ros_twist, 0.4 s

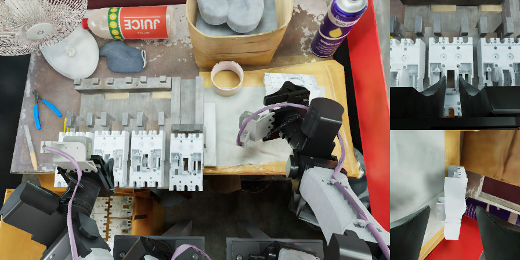R 381 -168 64, 78 29 -56, 58 4 82, 72. L 214 253 117, 84 -2 -55, 0 -100 3, 20. Camera 144 8 706, 23 7 -97, 1 -100 -7

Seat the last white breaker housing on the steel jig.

right_twist: {linear: {x: 0.023, y: 0.006, z: -0.013}, angular: {x: 0.06, y: 0.01, z: -0.03}}
right_gripper: {position: 0.072}
left_twist: {linear: {x: 0.000, y: 0.000, z: 0.000}, angular: {x: 0.00, y: 0.00, z: 0.00}}
left_gripper: {position: 0.000}
